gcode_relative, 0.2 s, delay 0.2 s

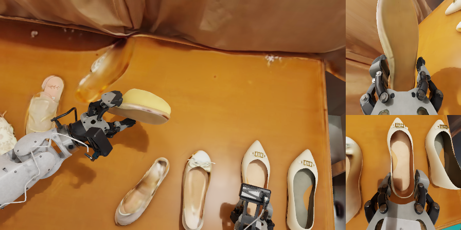R 418 -145 45, 73 11 -67, 25 -96 13, 60. L 437 264 173, 87 -49 5, -25 -52 -82, 74. Camera 225 -7 911, 32 20 -92, 52 -85 0

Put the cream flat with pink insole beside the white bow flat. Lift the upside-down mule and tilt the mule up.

T1 G91 G1 X0.6 Y1.0 Z12.6 A0.4 B-1.8 C0.0 S79.6
T2 G91 G1 X-3.0 Y-4.4 Z2.6 A0.4 B-1.5 C-0.9 S33.0
